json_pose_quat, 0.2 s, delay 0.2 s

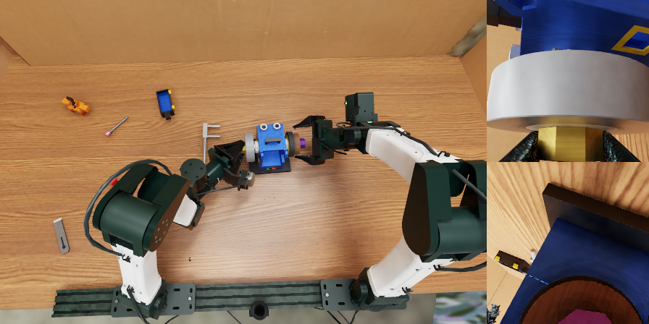R 394 -129 87, 26 71 -66, -91 -4 -41, 75. L 378 34 87, 72 -67 -17, -26 -4 -96, 29. Camera 62 39 785, 37 -2 -93, -3 -100 1
{"right": {"position": [0.394, -0.129, 0.087], "rotation": [0.393, -0.710, 0.570, 0.131], "gripper": 0.075}, "left": {"position": [0.378, 0.034, 0.087], "rotation": [0.193, -0.376, 0.665, -0.616], "gripper": 0.029}}

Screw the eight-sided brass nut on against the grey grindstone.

{"right": {"position": [0.384, -0.129, 0.094], "rotation": [0.478, -0.712, 0.512, 0.045], "gripper": 0.076}, "left": {"gripper": 0.000}}
